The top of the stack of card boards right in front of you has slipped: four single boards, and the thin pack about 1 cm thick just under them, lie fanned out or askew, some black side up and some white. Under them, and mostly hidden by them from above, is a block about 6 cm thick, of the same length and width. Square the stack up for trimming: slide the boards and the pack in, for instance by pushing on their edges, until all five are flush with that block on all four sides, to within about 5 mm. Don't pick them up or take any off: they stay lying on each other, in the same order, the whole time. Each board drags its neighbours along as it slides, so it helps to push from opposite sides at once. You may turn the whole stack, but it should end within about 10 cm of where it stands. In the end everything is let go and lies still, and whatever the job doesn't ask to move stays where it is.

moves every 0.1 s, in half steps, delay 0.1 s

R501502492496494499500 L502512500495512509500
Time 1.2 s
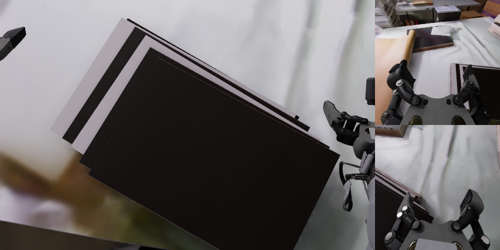C580 R574684294501559581600501498121e566676171 L430645318540526588591498459121e424672201

R500504482490486497500 L504524497492526515500
R504504473487484496500 L500534500491528519500
R506502469489484493500 L498542500491528519500
R506504467489486493500 L504546499490530517500e416468507
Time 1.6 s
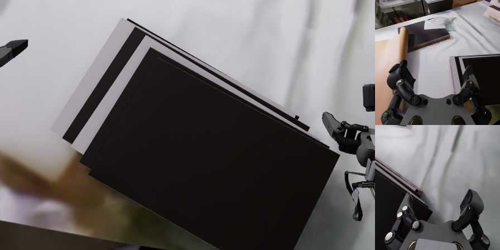C580 R573685290494565576600499508121e570676170 L431651318551536578582505444120e415670204

R505508463489486495500 L502548500488528518500e410462508
R503508463489484495500e546484482 L501552496489530522500
R505510463487484494500e554480483 L504550497489530520500
R507510465487484492500 L502548500488528518500e433454525
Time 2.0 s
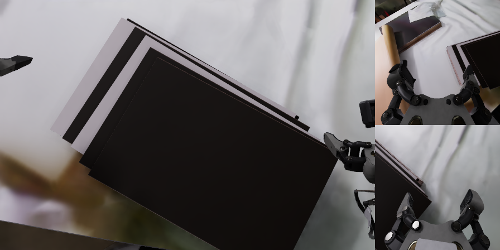C580 R573686283488571570598498520121e576673167 L432661317561549562567510426120e400663207

R505510465487484494500 L502546500491528519500e431446525
R505510465487484496500 L501550496491530521500
R505510465489486495500e564466479 L504548497489530520500
R505512465489486493500e576456478 L502546500488528518500e418398539
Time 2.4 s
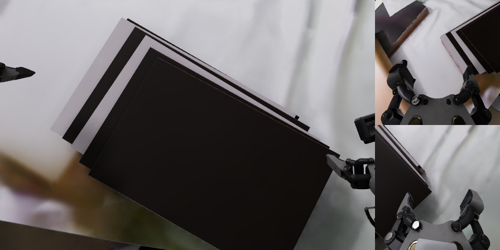C580 R573688276482577561595497531121e584670165 L433670316565561545548512413120e388652213

R507516461487482492500 L500546498491530519500e411366546
R503514463487482494500 L491556493489530524500
R505512465487484494500e557456488 L493554493487530524500
R503512465487484496500e567444489 L494550497489530524500
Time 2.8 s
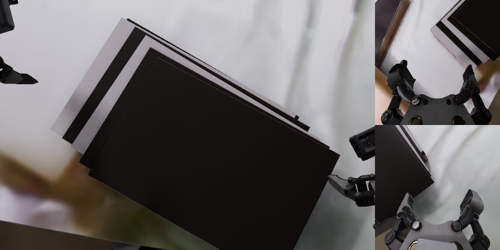C580 R573690269478582552590497543121e594663161 L435680316565571526527511404120e375630223

R507516465487484492500 L492548499491530523500e509390584
R505512477491490495500 L486536500492522519500e513414565
R502510482494492497500e540458497 L478534501492520519500e519418564
R501510480494492497500e548448496 L476530501494520519500e526426559
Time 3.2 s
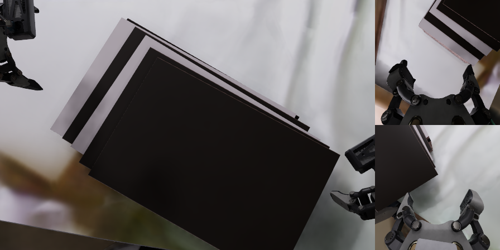C580 R573692264476586545586498551121e603656160 L437687315561578512511507401120e375615235

R507510477491492495500 L484526502494518517500e530440555
R502508484494494497500 L488520504496514515500e528458545
R501506490496496499500e529466502 L493510505499508508500
R501506490494494499500e535456505 L496510503499510506500
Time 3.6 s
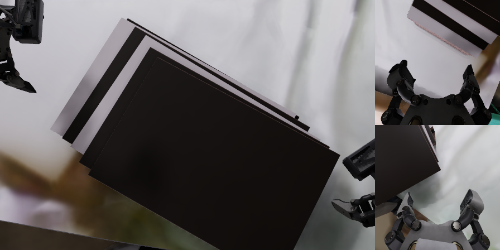C580 R574693260475588540584498555121e609649160 L435692315555584503500504400120e380605245

R506508485493490495500 L500514500495514509500
R504506487494490497500 L500514500494516513500
R501504490494492499500e524468511 L496512503496514513500
R501502496e519472509 L494506503499508506500
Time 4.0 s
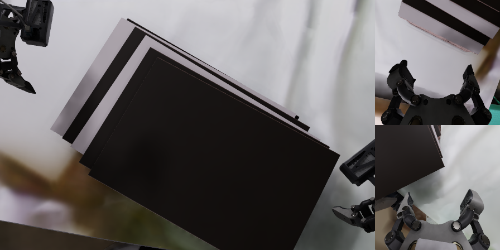C580 R574695258474590535580500560121e614643161 L435694315550586495490500400120e386600251

R504500499 L496502501
hold
hold
hold
